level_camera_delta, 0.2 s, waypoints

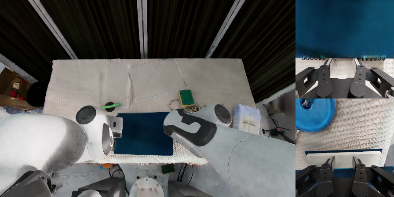R 139 806 144, -31 95 -1, -6 -3 -100, 36. L -174 849 151, 8 100 0, -2 0 -100, 41. Camera 869, 0 93 37, 100 0 0

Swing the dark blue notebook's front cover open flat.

R471446498504496536499 L500499499500500500500
